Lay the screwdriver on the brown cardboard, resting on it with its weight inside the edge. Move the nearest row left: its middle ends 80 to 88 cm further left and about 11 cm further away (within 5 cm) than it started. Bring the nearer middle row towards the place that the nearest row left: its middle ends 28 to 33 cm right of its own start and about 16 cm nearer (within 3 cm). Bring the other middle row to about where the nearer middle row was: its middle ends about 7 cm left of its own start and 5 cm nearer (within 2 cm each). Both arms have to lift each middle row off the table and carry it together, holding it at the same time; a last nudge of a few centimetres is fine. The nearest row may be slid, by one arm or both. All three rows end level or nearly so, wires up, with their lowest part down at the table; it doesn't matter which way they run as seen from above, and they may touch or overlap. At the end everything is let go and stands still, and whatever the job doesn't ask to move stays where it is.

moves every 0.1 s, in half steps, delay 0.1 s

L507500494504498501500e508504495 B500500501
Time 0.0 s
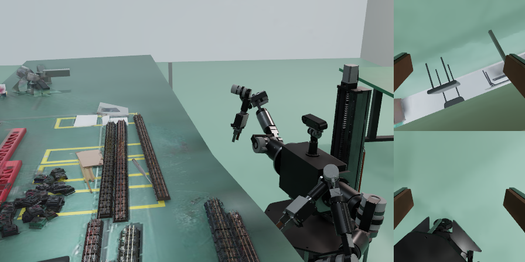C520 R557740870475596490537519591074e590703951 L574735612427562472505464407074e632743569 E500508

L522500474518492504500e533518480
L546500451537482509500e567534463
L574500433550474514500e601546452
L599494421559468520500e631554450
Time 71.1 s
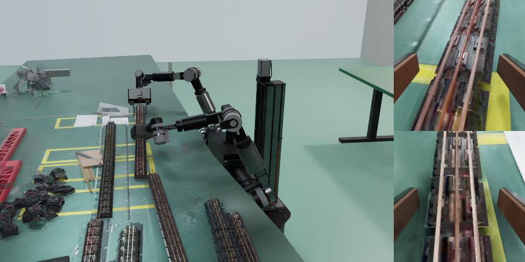C520 R412701884508565424401500489064e488650926 L425699774464557574593511536064e535649711 E500508

R500488500 L500488500
R500476500 L500476500
R500480500 L500480500
R500480500 L500480500
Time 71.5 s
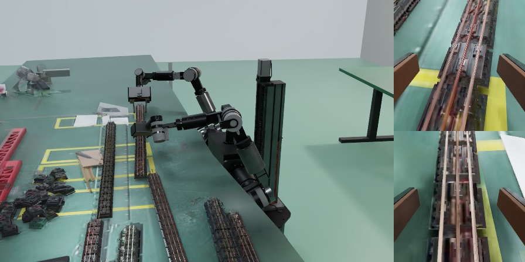C520 R412698884508565424401500489064e489650926 L425696775464556575593512535064e535649711 E500508

R500476500 L498474498
R500480502 L498480498
R500478502 L500480500
R498476500 L500474500e499498487
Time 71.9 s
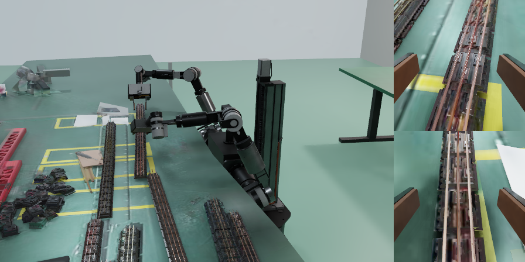C520 R412693884508565424401500489064e488650926 L425691774464556575593512535064e535649711 E500508

R498480500 L500478500e499498485
R500492500 L500490500
hold
hold
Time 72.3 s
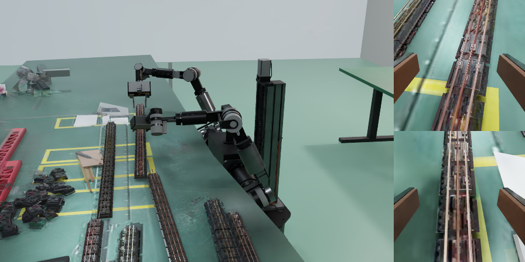C520 R412690884508565424401500489064e487650925 L425688774464556574593512535064e535648709 E500508

hold
R477498475502502502500e487502483
R420492403503510507500e454508437
R371490316502516509500e420524385
R364498249497514505500e404544355
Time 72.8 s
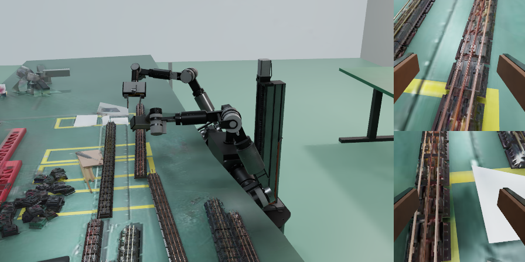C520 R400688869501566425400496496064e482652916 L425688775465556575593512535064e535648709 E500508

R390510214487510501500e407562350
R437520242482504496500e431562371
R476518333487500493500e456546419
R495512436e482520470
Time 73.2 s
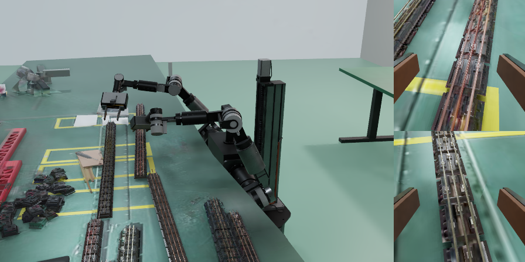C520 R380689814496558419400496503064e465662889 L425688774464556574593512536064e535648709 E500508

R498504489
hold
hold
hold
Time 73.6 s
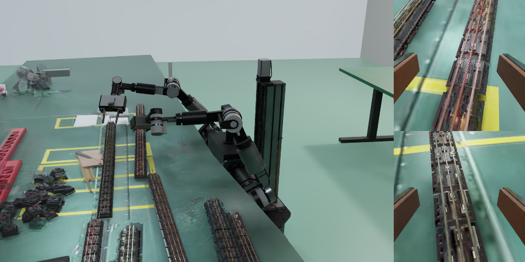C520 R379689809497557418400497502064e463665886 L425688774464556574593512536064e535649708 E500508

L487494477502498500500e491502492
L453480416504492499500e472506467
L419470344506484499500e448514438
L403476285508480500500e434524416
L408494253504478499500e428534407
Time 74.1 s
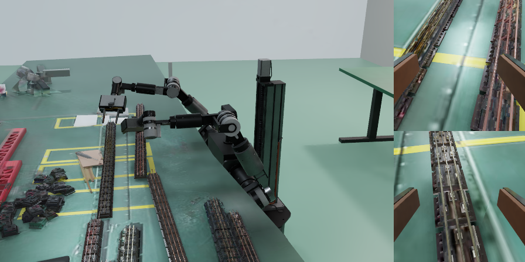C520 R379689810497557418400497502064e463665886 L410682743457553573589510545064e526652697 E500508

L424518244501478496500e429542403
L447534268497480495500e439546411
L471540320495486495500e456540429
L488528395495492497500e474526458
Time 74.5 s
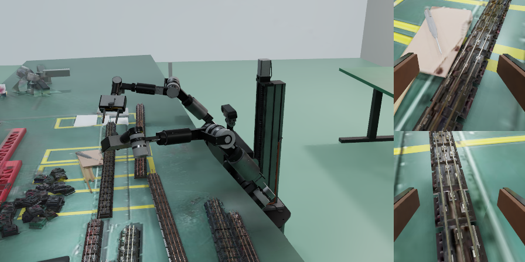C520 R379689810497557418400497502064e463665886 L399687699450555566583508556064e514659681 E500508

L494514460e491510484
L499502494
hold
hold
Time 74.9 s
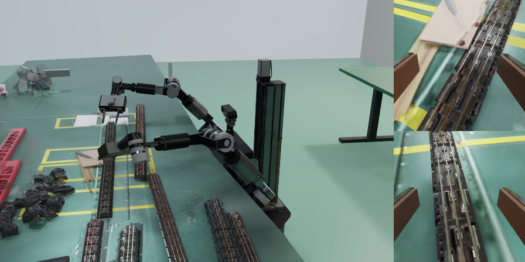C520 R379689810497557418400497502064e463664886 L398689690449557564581508558064e511661677 E500508

hold
R500512500 L498512502502500500510
R500524502 L498524502502502500510
R502526502 L500528502
R502516500502500502500 L500516502
R500514500 L500512502
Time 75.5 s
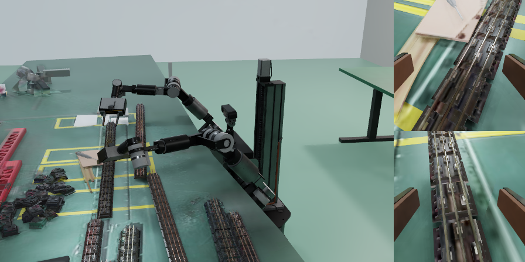C520 R379694810496557418400497503064e464664885 L397694690449556565582508557073e511662677 E500508

R500518500 L500518500
R500520500 L500520500
R500520500 L500520502
R502520500 L500520502
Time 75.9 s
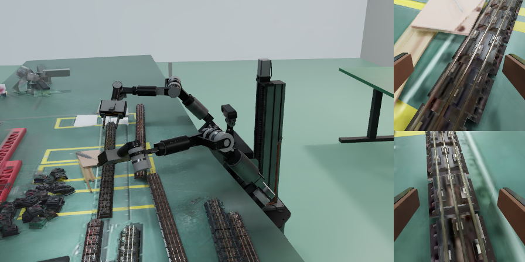C520 R379698810496558418400497503064e465664884 L397698690449556565582508557073e511661677 E500508

R502520500 L500520500
R500510498500500500460 L500512500500500500460
R500502498500500500460 L502502500500500500460
R500500500500500500460 L502500500500500500460
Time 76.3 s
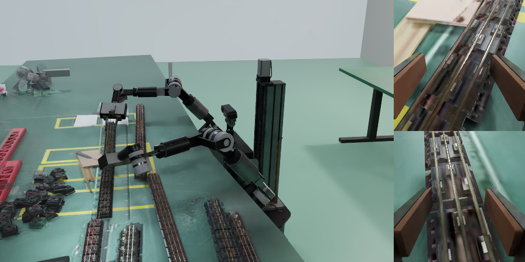C520 R379701810496558418400497503043e465663884 L397701690449556565582508557052e511661678 E500508

R500500500500500500460 L500500502500498498460
R500500500500500500460 L500500502500500498460
R504498501 L502498500
R506494501 L506494501
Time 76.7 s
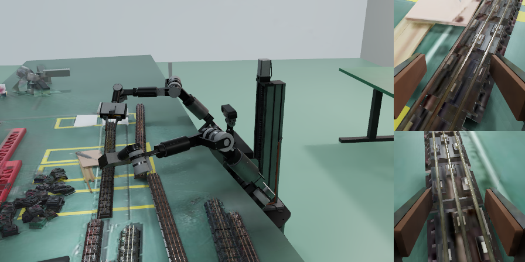C520 R379701810496558419400497503043e466663884 L398701690449557565582509556052e512661678 E500508

R510494500 L510494502
R512494501 L512494503
R510484500 L510484502
R508476502 L508476502
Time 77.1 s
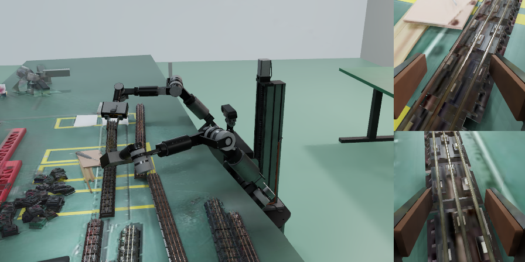C520 R381699811496558419400496502043e467662884 L400699691450557565582508556051e513660678 E500508

R508474502 L506472501
R508474500 L506472501
R511476494 L511476496
R514480491 L516480491
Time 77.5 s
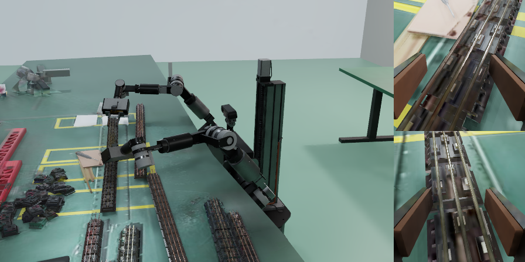C520 R384693810496558419400496502043e469661884 L402693691450557565582508556051e515659678 E500508

R515484489 L515484489
R509490494 L508490493
R502496498
hold
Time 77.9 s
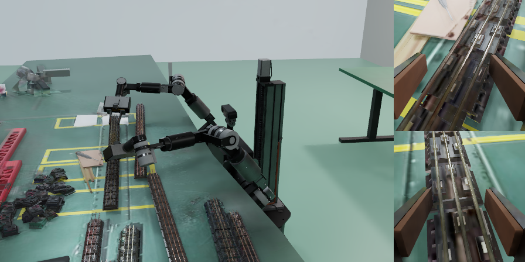C520 R385691809496558419400496502043e471660884 L404691689450557565582508556051e516658677 E500508

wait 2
R510502492 L508502493
R518504483 L516502485
R521504480498500498490 L518502481500496500490
R521502480 L520502482
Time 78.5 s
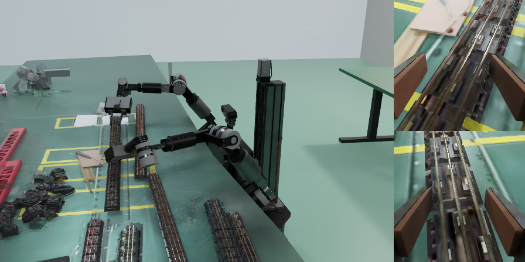C520 R388692807496558418400497503043e473659883 L406692687449557565582508557051e518657677 E500508

R521502480 L520502484
R513502488 L510502490
R513506488 L512506490
R518512483 L517512487
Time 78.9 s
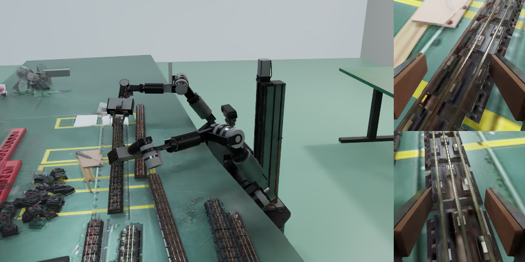C520 R391693804496557418400497503043e476658881 L409692684449557564581508558051e521656676 E500508

R518512483 L517512485
R518512483 L517512485
R520512482 L517512485
R518510483 L515512485
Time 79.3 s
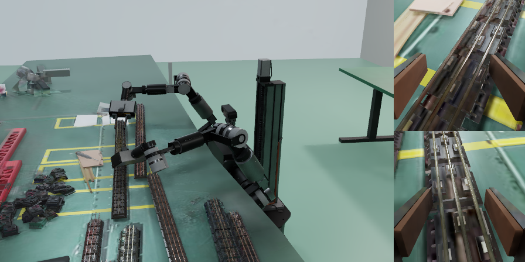C520 R395696800496557418400497503043e480657879 L413695680449557564581508558051e524655675 E500508

R510516492e506494509 L508516493
R503522497e499494514 L502520500
R502514498 L500516502
R502510498 L500510502
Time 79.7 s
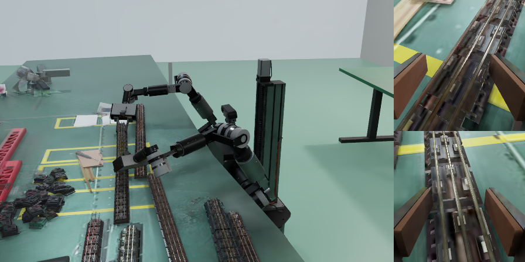C520 R396699799496557418400497503042e481656879 L415699679448557564581508558050e525654674 E500508

R500508500 L500508502
R500504500 L502506502
R500502498498500500524 L502504502500500500524
R500500498498500500524 L500502500500500498524
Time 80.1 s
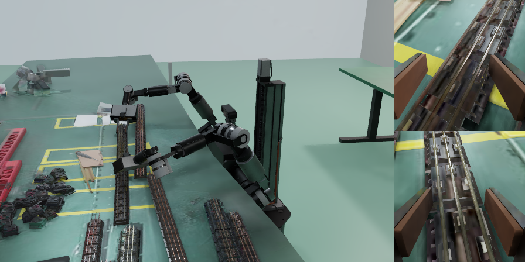C520 R396700799496557418400497503045e481656879 L415700679448557564581508559053e526654674 E500508

R502500500500500500519 L500500500500502500518
hold
hold
hold
R500488500 L500490500
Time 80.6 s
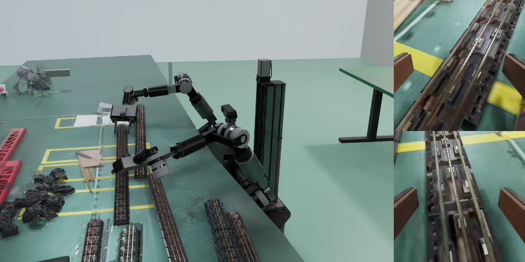C520 R397700799496557418400498503066e481656879 L415700679449557564581506559073e525654674 E500508

R500476500 L500478500
R498480500 L500480500
R503482503e501494515 L506480501
R509476504e506492518 L509478504
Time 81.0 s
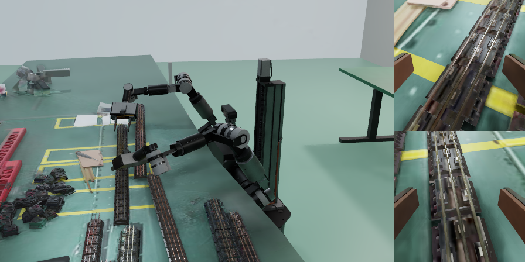C520 R397696799496557418400498503066e482655880 L415695679449557565581507558073e526654674 E500508

R511472504 L511476504
R509478504 L510478502
R509478504 L510478502
R511476504 L511478504
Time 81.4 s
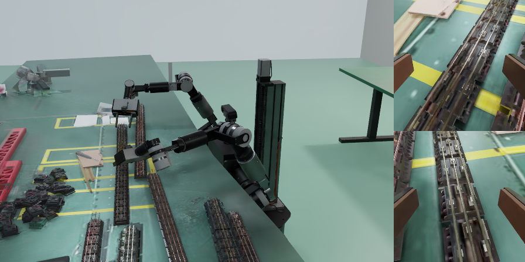C520 R399691800497557418400498503066e483654882 L417690680449557565581507558073e528653675 E500508

R511476504 L511476504
R509478504 L509478504
R503488503 L506490501
hold
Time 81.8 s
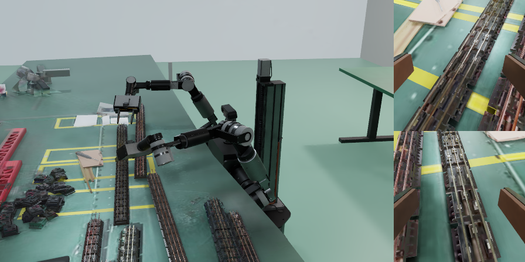C520 R401687800497557418400498503066e485653883 L419686681449557565581507558073e529652675 E500508

hold
hold
hold
hold
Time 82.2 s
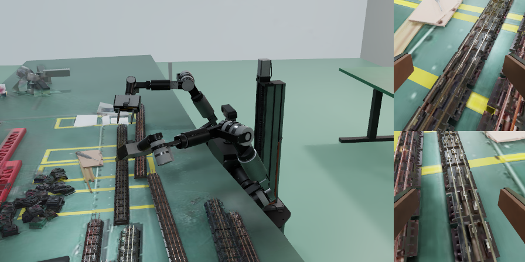C520 R401687800496557418400498503066e485653883 L419686681449557565581507558073e530652675 E500508

hold
hold
hold
hold
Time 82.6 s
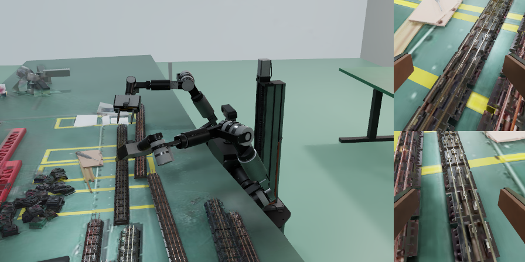C520 R401687800496557418400498503066e485653883 L419686681449557565581507558073e530652675 E500508

hold
hold
hold
hold
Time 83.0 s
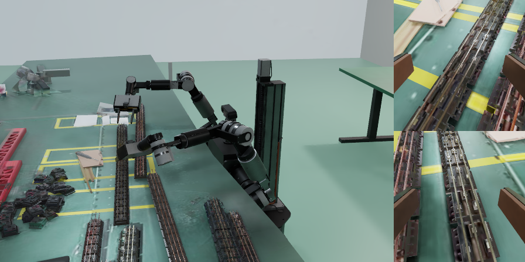C520 R401687800496557418400498503066e485653883 L419686681449557565581507558073e530652675 E500508

done
